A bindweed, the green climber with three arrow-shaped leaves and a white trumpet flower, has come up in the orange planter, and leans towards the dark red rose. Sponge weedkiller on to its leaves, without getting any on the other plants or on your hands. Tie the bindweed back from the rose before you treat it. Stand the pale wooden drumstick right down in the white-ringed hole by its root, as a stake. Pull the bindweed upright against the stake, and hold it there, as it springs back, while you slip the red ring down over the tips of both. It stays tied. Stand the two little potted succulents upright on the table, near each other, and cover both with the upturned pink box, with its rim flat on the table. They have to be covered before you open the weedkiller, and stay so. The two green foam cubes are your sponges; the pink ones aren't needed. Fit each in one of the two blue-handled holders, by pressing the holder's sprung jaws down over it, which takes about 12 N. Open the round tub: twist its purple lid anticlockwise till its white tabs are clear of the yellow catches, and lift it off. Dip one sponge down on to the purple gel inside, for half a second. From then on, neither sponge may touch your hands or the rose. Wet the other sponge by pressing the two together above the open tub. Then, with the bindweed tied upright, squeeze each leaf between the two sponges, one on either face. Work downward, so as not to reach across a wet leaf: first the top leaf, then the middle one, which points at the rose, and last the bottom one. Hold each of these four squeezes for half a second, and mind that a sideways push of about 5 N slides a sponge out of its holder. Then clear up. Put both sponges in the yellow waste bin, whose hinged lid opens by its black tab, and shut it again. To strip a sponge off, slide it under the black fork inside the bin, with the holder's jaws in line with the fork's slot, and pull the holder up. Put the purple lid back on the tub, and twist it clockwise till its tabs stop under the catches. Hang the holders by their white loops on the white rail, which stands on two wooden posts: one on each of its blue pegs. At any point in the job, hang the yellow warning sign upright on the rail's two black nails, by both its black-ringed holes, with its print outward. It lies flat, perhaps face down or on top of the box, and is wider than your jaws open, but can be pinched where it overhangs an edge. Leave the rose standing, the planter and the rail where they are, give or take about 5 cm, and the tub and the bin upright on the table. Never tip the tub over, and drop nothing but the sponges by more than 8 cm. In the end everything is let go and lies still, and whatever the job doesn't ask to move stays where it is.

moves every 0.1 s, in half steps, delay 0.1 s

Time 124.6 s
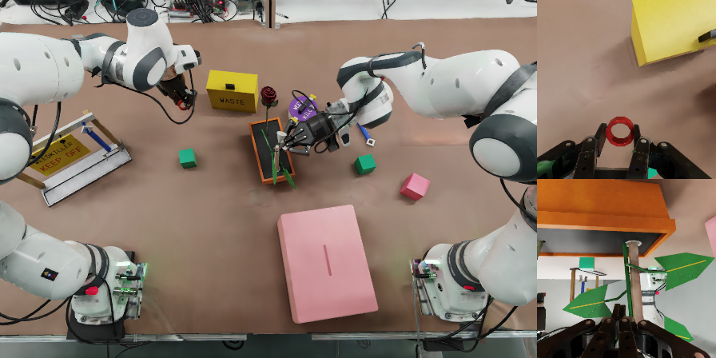C570 R506720352412531464538500408000e605607312 L433725394500600501593500463036e390596302

L594398394498480501490
L579414404498484501490
L568426416498486501490
L557436424498488501490
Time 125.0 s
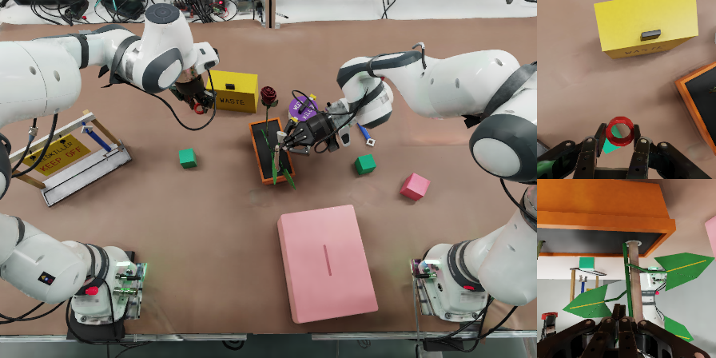C570 R506720352412531464538500408000e605607312 L449711382500600501596500473036e389593292

L537450444497490503490
L539452447497490503490
L545450445498490501490
L555444441498490501490
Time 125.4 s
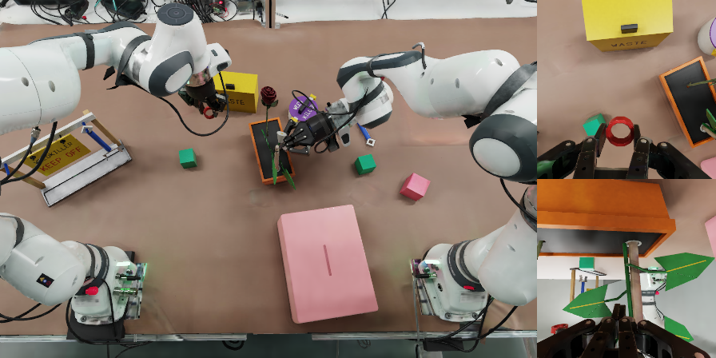C570 R506720352412531464538500408000e605607312 L458705375500600501598500479036e389591288

L546450446498492501490
L547448443498492501490
L548448442498490501490
L556446439498490501490
